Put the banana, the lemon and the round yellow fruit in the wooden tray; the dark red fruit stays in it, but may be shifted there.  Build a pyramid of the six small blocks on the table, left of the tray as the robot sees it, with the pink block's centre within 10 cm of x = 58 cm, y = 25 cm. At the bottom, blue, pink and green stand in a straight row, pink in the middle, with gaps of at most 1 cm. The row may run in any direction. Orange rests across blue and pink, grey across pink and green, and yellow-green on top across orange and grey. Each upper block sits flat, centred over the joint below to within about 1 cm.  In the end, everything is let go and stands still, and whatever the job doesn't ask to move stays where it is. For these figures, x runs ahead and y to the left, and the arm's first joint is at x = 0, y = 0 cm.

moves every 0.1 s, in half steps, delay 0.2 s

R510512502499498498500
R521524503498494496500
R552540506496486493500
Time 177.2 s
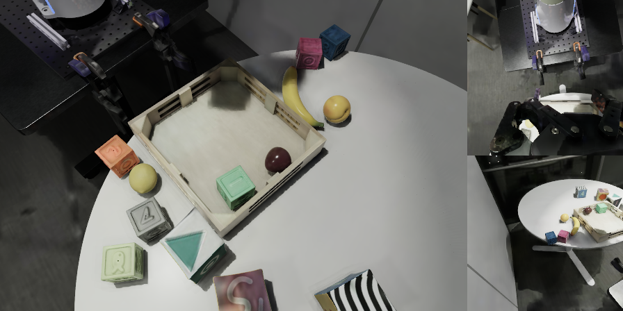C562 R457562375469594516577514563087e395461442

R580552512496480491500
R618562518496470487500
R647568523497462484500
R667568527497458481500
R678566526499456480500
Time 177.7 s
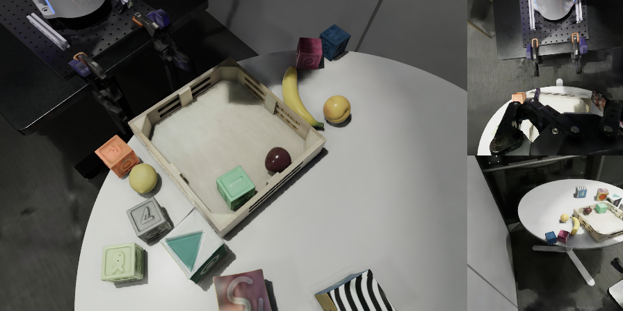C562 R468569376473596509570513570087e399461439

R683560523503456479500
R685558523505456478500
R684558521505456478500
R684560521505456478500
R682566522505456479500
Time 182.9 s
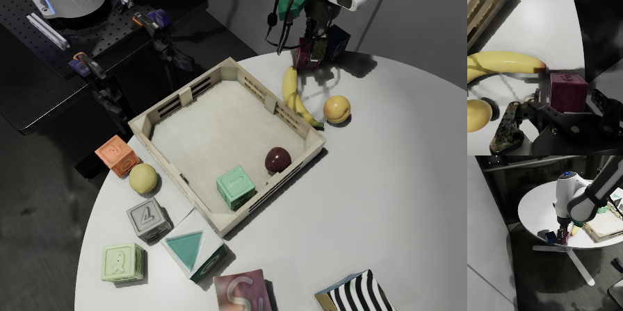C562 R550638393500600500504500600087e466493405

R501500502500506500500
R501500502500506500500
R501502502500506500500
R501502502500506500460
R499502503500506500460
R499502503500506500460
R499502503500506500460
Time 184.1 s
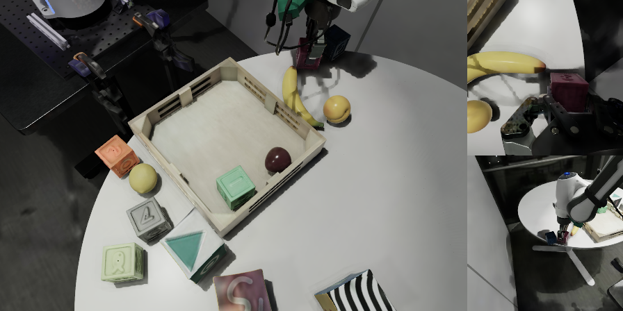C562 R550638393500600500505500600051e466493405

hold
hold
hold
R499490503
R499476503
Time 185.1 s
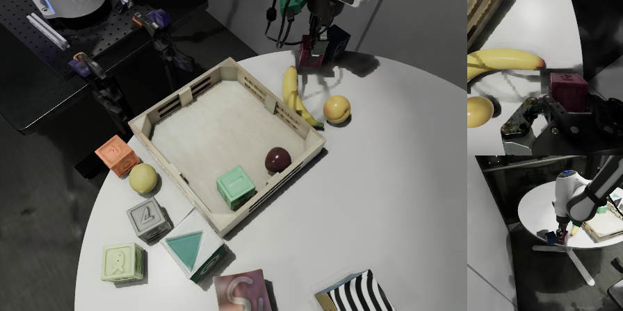C562 R552635393501600500506500600051e465492405

R525404405
R524474412506500504490
R521538434509498505490
R513576471511498504490
R509590496509496505490
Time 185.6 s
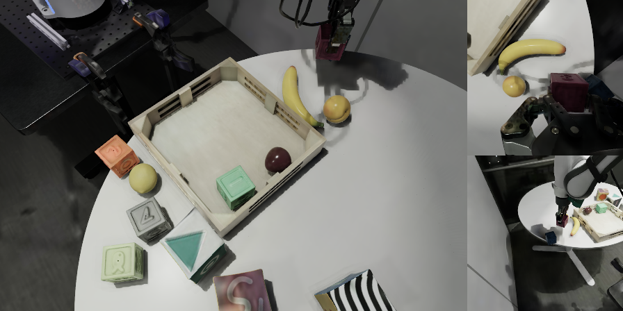C562 R556618380502600496508504600051e460488404

R512572505508496503490
R511546504504494500490
R511516499504494498490
R510498497
R507490496
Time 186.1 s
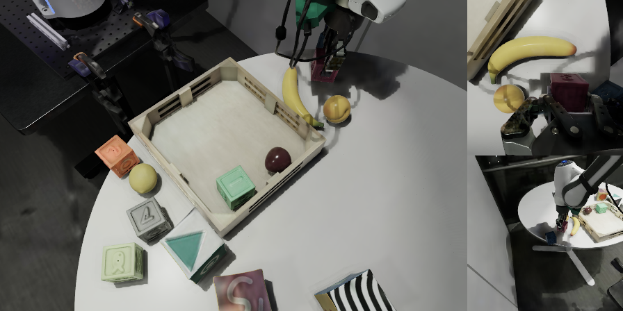C562 R556633378499600499509501600051e465496400

R504490496
R503490496
R501492497
R500492500
R500492500
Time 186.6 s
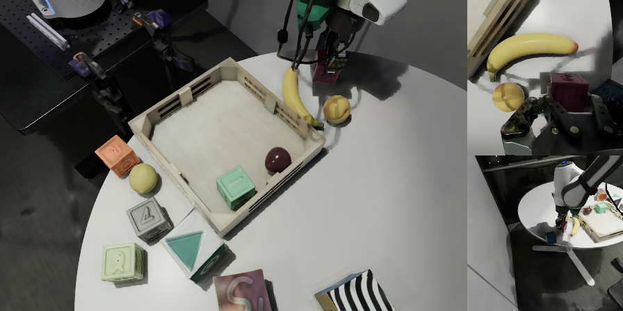C562 R557633378500600499508501600051e466497399

R501494502
R501494502
R499494503
R499494503
R499494503
R499494503
R499494503
R499494503
R499494503
R498494501
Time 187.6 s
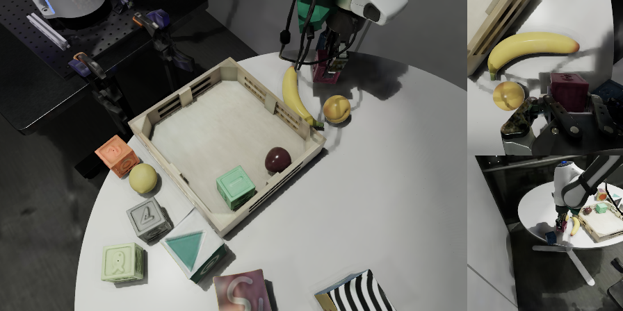C562 R557633378500600500506500600051e466497399

R498494501
R498494501
R498494501
R496496502
R496496502
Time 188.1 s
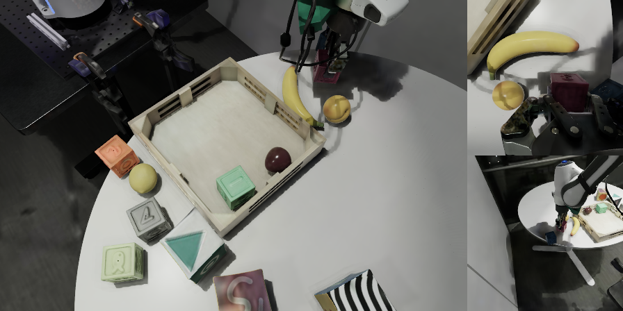C562 R558632378500600501506499600051e466497399

R496496500
R496498500
R496498500
R494504501
R494510501
R496512500
R496516500
R496522502
R496522502
R496528502
R497534504
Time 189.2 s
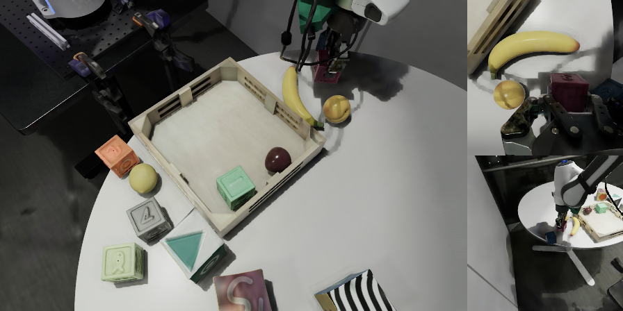C562 R558632377500600500506500600051e466497400

R499532503
R501532502
R503532501
R504530500
R506530499
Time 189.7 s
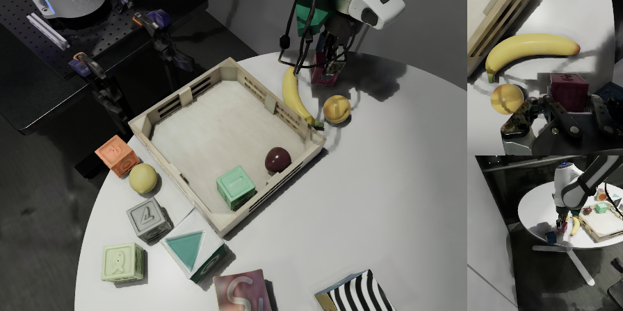C562 R557634378499600500506500600051e466498400

R506530499
R509530500
R509526500
R509524500
R510520497
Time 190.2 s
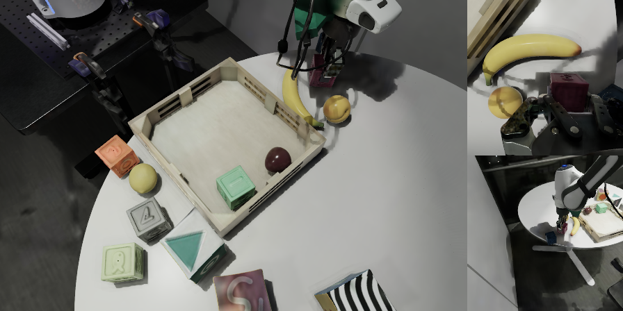C562 R556637378499600501506499600051e467499399

R510520497
R510518497
R510518497
R510518497
R510518497
R511518499
R508518498
R506514499
R505510497
R504508498
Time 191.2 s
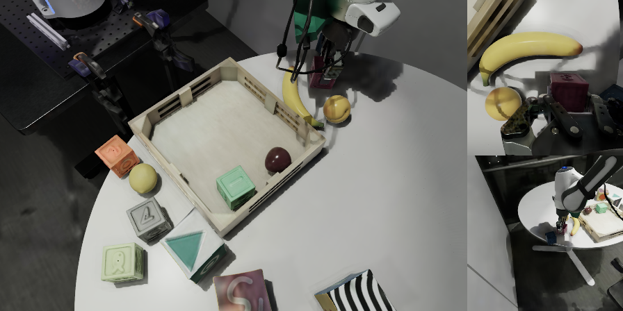C562 R557638378500600501507499600051e467500399

R504508498
R504508498
R504508498
R504508498
R504508498
R504508498
R502508499
R502508499
R500508500
R500508500
R500508500
R500508500
R500508500498500501537
R500506500498500501537
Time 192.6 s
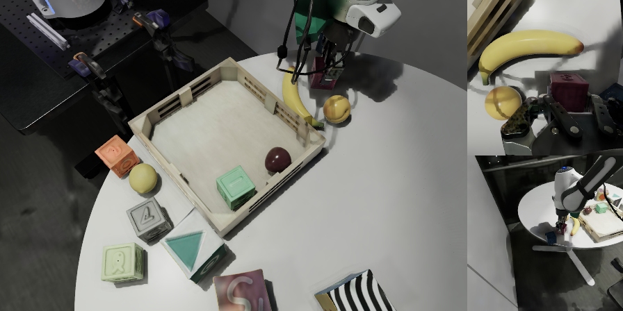C562 R557638378500600501507499600051e468500399

R500506500498500501537
R500506500498500501528
R499500498498500501515
R499496498
R499492498
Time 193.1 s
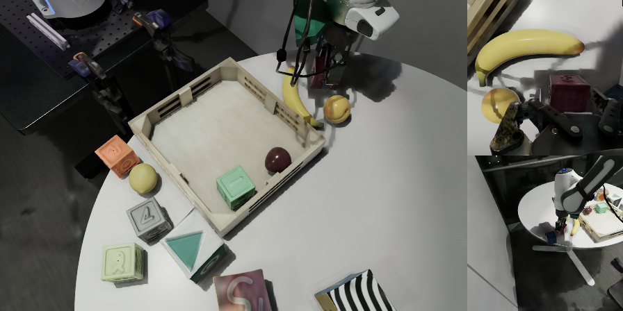C562 R557640378500600501507499600086e468501399

R499490498
R499490498
R499490498
R497492499
R496492500
R496494500
R494478501
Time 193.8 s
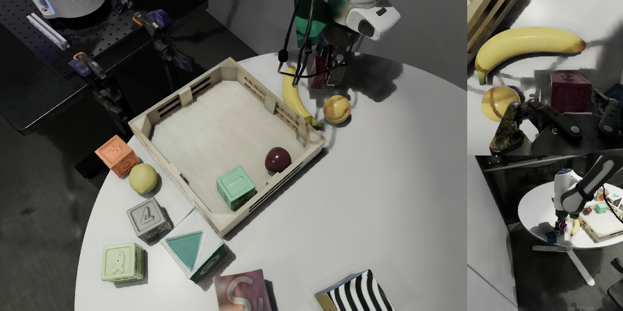C562 R558640378500600501506499600087e468501399

R494464501
R494432501
R490404503
R495392536500474504500
R500394569502448504500
R506414598503424505500
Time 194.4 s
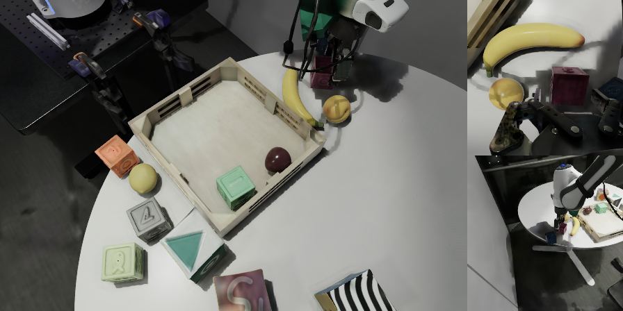C562 R561632377502600499504501600087e467498400

R505436609501412506500
R500460600500416504500
R498474586500422504500
R494490565500436504500
R491500549500448504500
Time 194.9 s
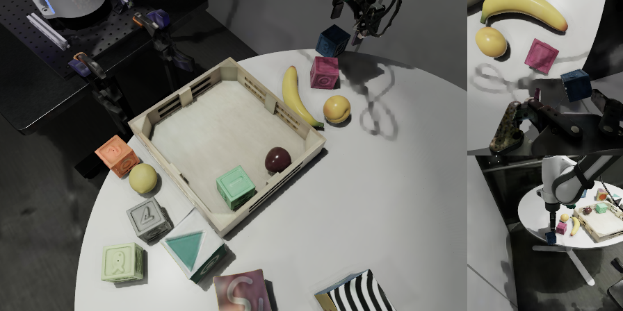C562 R567621396502600500456501590087e465494404

R487510533500466504500
R486518520501478506500
R486518512501486506500
R487512506500492504500
R488506504502494504500
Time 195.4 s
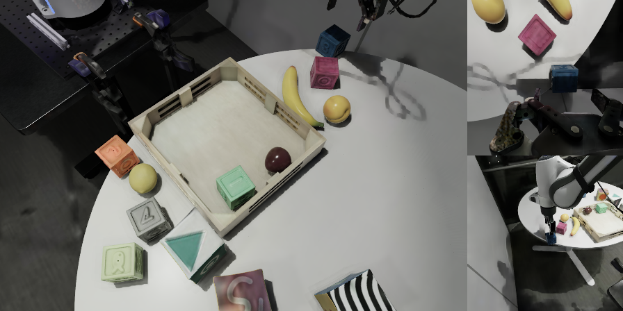C562 R568622402501600500438501579087e466494405

R492500502
R492500502
R492500502
R492500502
R492500502
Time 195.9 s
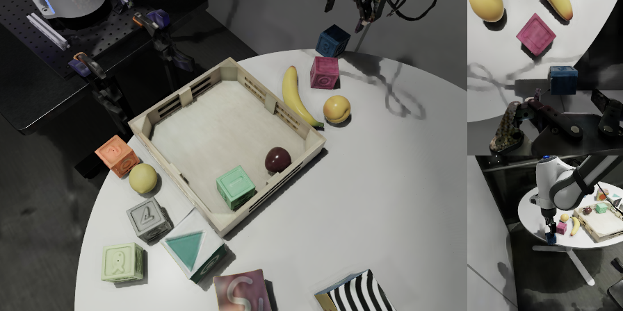C562 R567623403501600500437501578087e466494405

R492500502
R492500502
R492500502
R493498504
R495498503
R496500502
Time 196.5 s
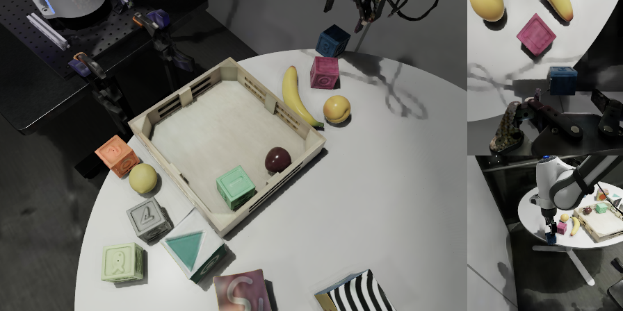C562 R567623403500600500436500577087e466494404

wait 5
R497512504
R496524504500498500500
R497542504
R501552502
R506544499
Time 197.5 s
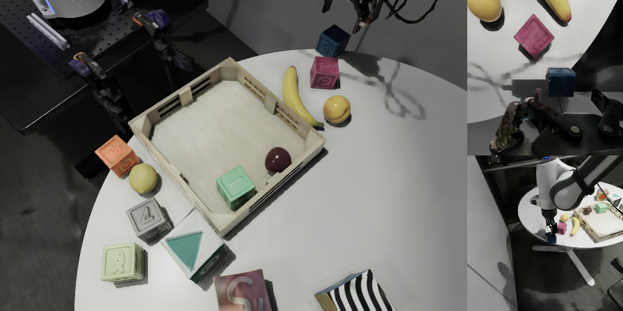C562 R565625403498600501436498577087e467495404

R510542497
R513536494496498496500
R516532492496500496500
R518528491496500496500
R519526493495500494500
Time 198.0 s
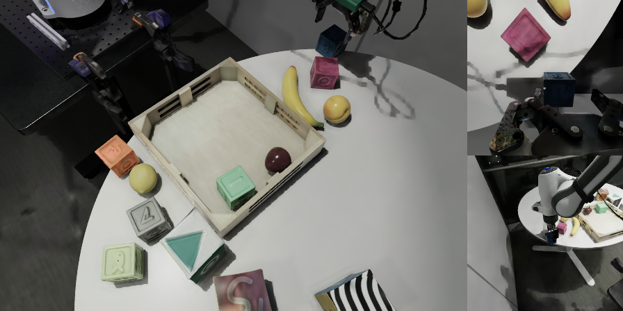C562 R563633404497600502435496576087e468499403

R522524494495500494500
R520524495495500494500
R520524495496502496500
R520520495496502496500
R521514492496502496500
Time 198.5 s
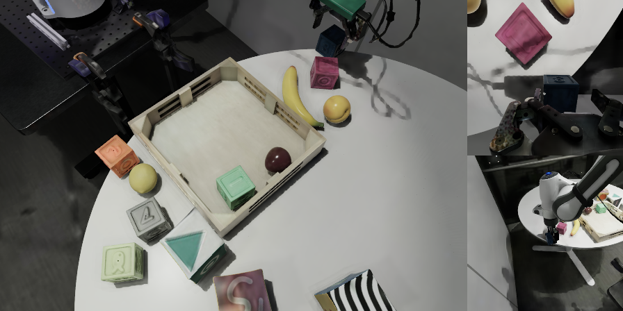C562 R563636404497600502434497575087e470501402

R521508492495502494500
R521506492495502494500
R519504493495500494500
R517504494494500496500
R517504494494500496500
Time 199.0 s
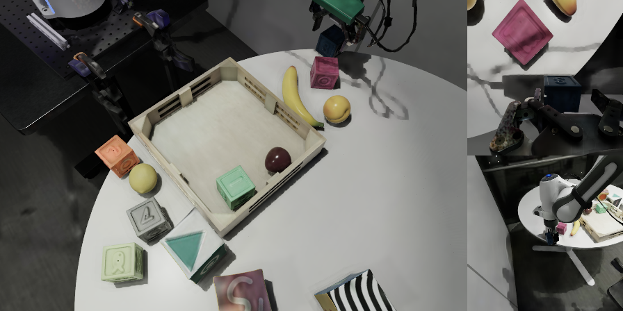C562 R564638404498600503435496576087e470502402

R517504494494502496500
R517504494494502496500
R516504492496502496500
R516504492496502496500
R516504492496502496500
R517504494496502496500
R517504494496502496500
R515504495496502496500
R513504496
R512504496
R512504496
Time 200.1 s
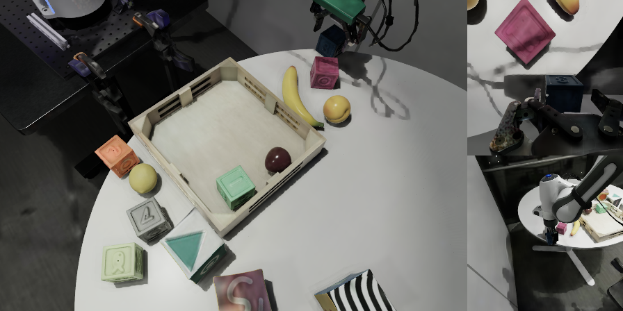C562 R564638404498600502434497575087e470502402

R512504496
R512504496
R512502496
R512502496
R510502497
R508502498
R508502498
R506502499
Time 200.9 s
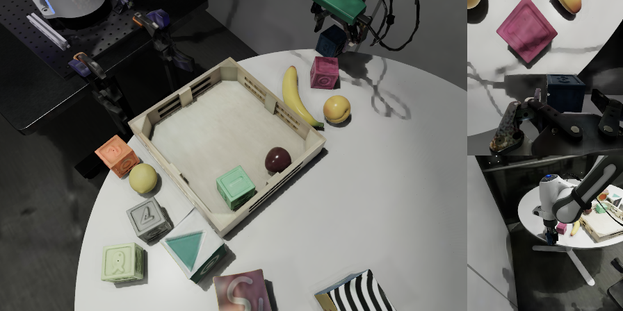C562 R565638403499600501434499575087e471502403

R504502500
hold
hold
hold
hold
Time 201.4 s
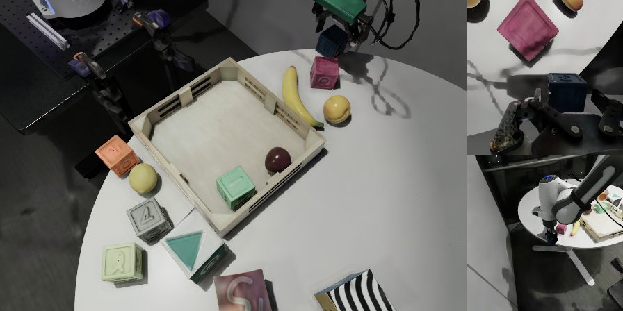C562 R566638403500600500435500576087e471503403

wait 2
R498500501500500500460
R498500501500500500460
R498500501500500500460
R498500501500500500460
R498500501501500502460
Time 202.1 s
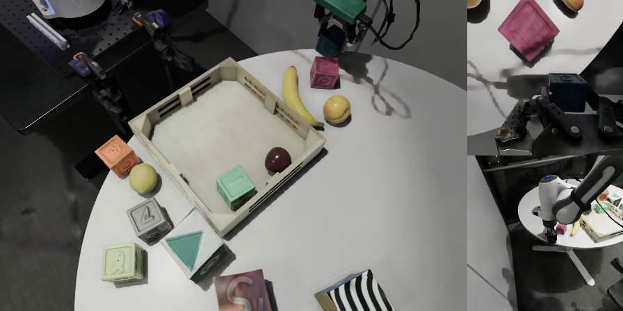C562 R566638403500600500435500576052e471503403

R498500501501500502460
R498500501501500502460
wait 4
R498488501
R498474501
R498448501
R496424502
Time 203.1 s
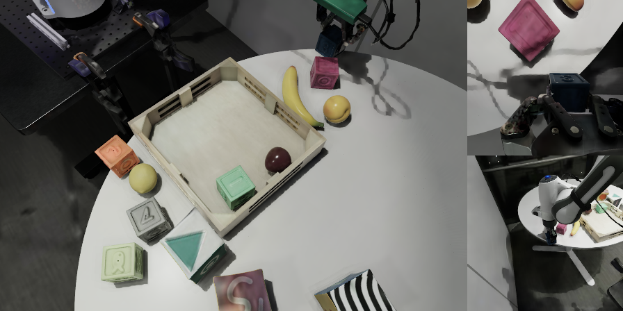C562 R566638403500600500435500576052e471502403

R496394487501512502490
R497370470501526502490
R500374442503552501490
R505388424503570501490
R509418409503584501490
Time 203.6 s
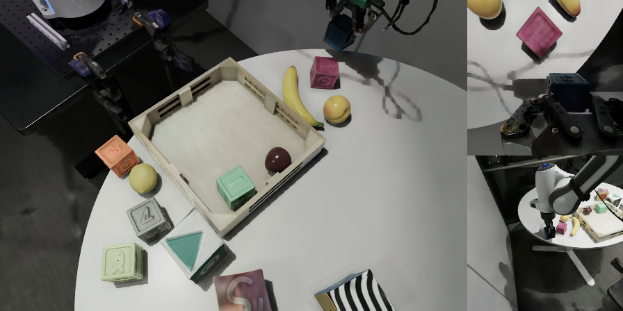C562 R569624399500600499443501582052e468498403

R512444403504590500490
R515480412504584500490
R517504427504576500490
R517532454507556501490
R517552476507538501490
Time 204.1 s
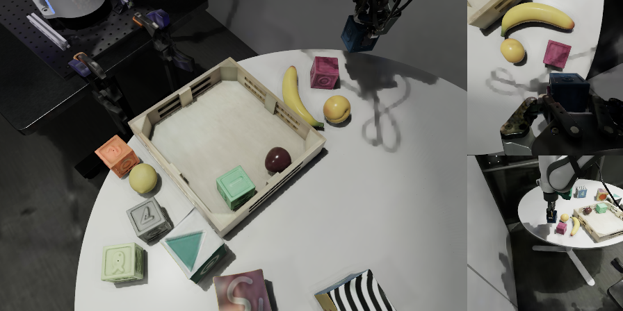C562 R571614379500600497492503600052e466496402

R516552497506522499490
R513540505504512500490
R515520508504506498490
R515502508503504496490
R514494506503504496490
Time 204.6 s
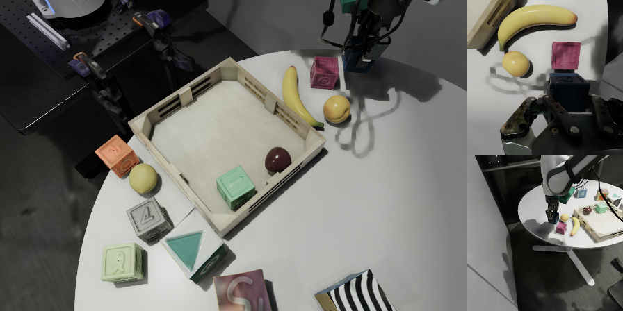C562 R572623376498600499508501600052e469502400

R509490505503504496490
R507492505
R507494505
R505494506
R505494506
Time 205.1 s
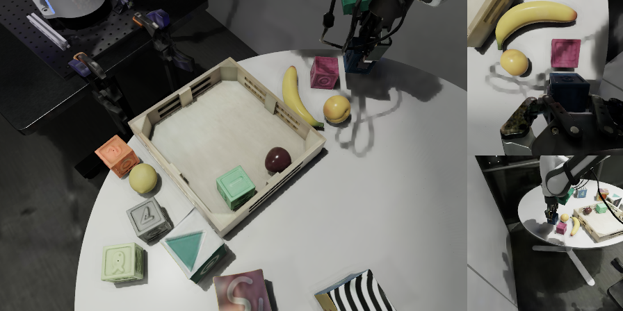C562 R573623376498600499508502600052e470503400

R505494506
R505494506
R505494506
R504494504
R504494503
R503496501
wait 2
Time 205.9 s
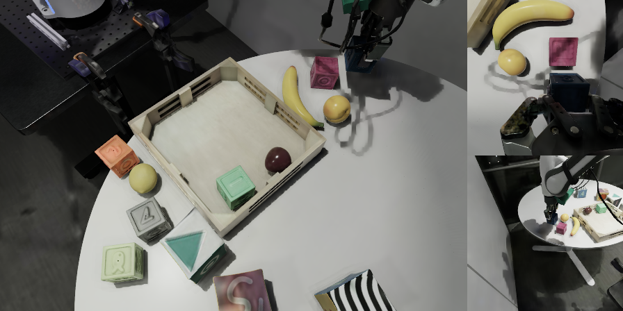C562 R574623376499600500510500599052e470503401

hold
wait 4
R498498501
R498498501
R497498499
R497498499
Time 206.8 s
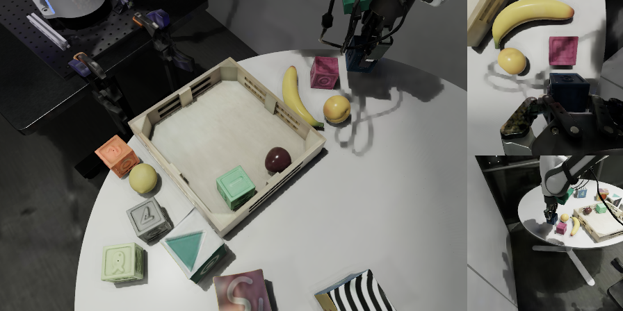C562 R574623376499600500510500600052e470503401

R496504500
R495508498
R495512498
R496518500
R496522502
R496524502
R497528504
R499532503
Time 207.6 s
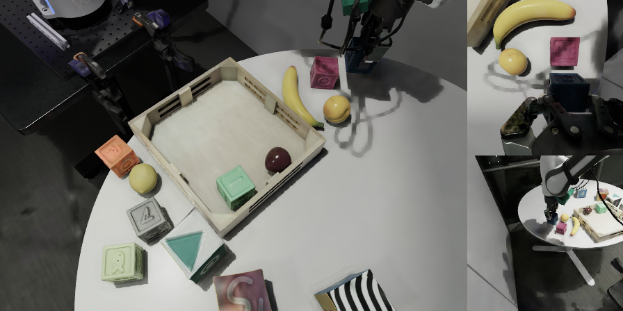C562 R573623376499600500510500600052e471503401

R499530503
R499532503
R500532500
R500528500
R500528500
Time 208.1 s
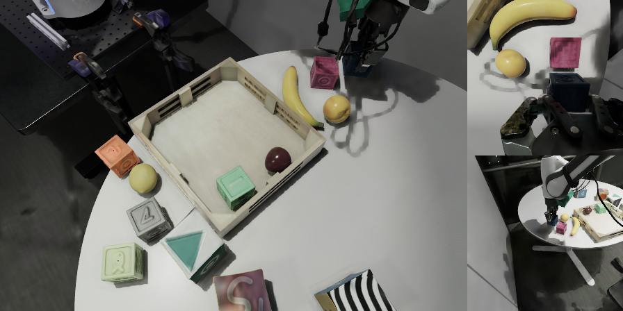C562 R573626376499600500510500600052e471505401

R501530502
R501528502
R498530501
R498530501
R498528501
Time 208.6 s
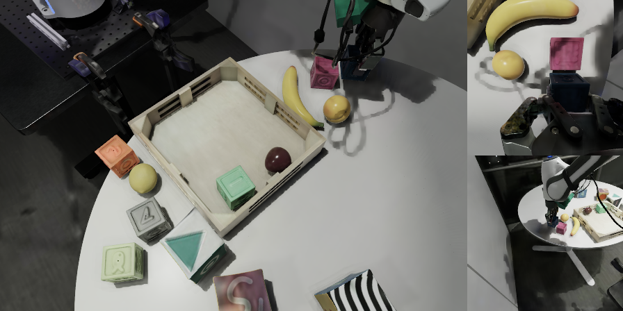C562 R573629376499600500510500600052e472506400

R496528500
R494530501
R494528501
R494530501
R492530502
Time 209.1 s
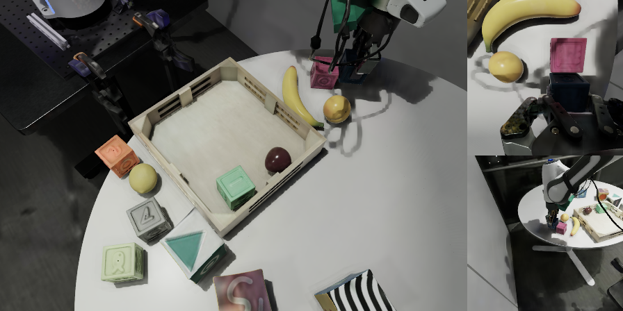C562 R572632376500600500510500599052e472507400

R494528501
R495528503
R496528502
R498528501
R498528501
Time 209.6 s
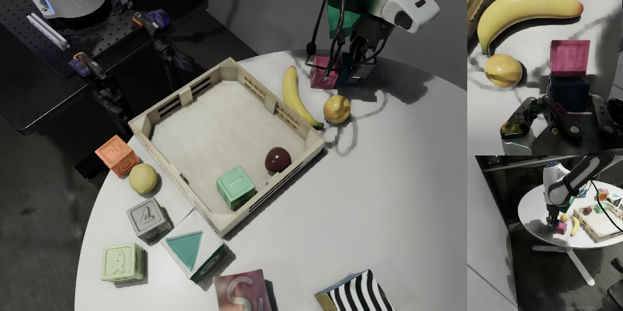C562 R571635376500600501510499599052e473508400

R498526501
R500524500
R500520500
R500518500
R502516499
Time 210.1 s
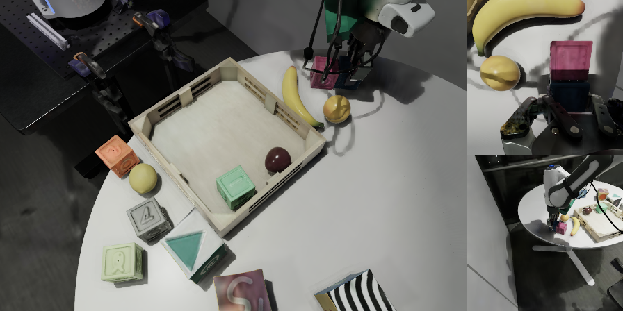C562 R571637376500600501510499599052e473509400

R502514499
R502514499
R502514499
R502514499
R502514499
R502514499
R501510497
R503506496
R503506496
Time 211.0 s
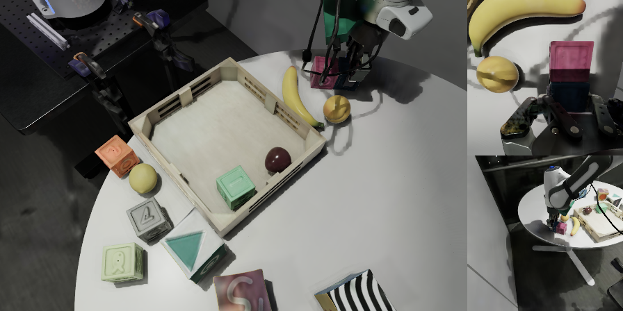C562 R571638377500600501510499599052e473510400

R503506496
R503506496
R503506496
R501506497
R501506497
R501506497
R499506498
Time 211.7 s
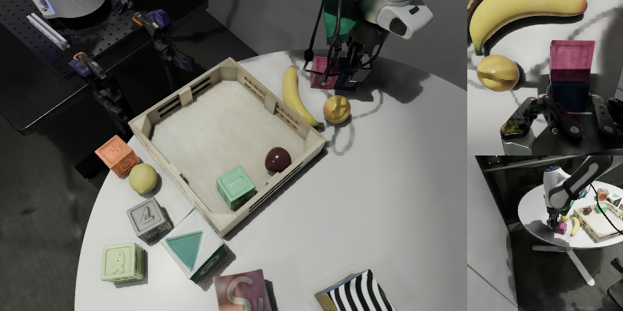C562 R571638377500600500509500600052e473510400

R499506498500500500535
R499506498500500500535
R499506498500500500535
R499504498500502500527
R501498497500502500514
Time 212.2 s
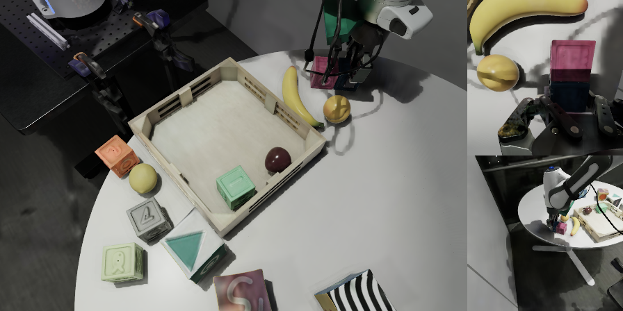C562 R571639377499600500508500600073e474510400

R501492497
R501490497
R499490498
R499492498
R499492498
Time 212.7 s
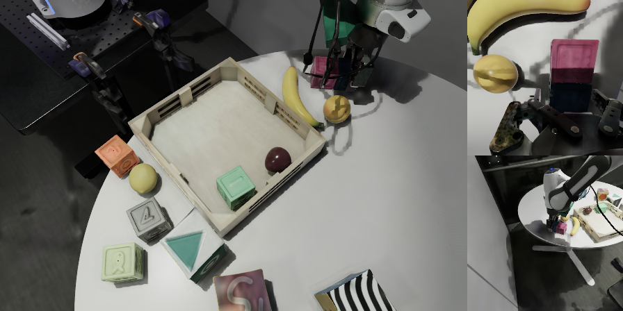C562 R571640376500600500509500600087e474511399

R499492498
R499492498
R497476499
R497460499
R495426498
R490396498
R463384456
R439384416504498504500
R420410392504498504500
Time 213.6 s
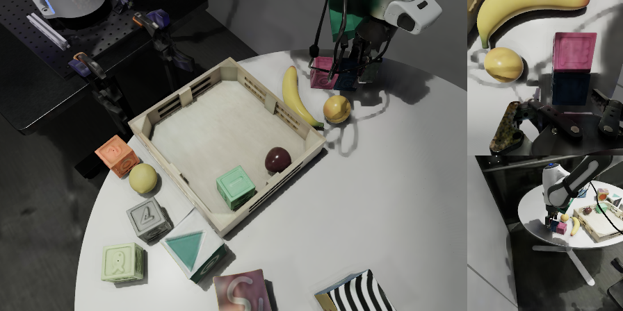C562 R574632374501600498509502600087e472508398

R411436388506496504500
R421470416508496503500
R434492448509496505500
R454504485508496503500
R470508508508498503500
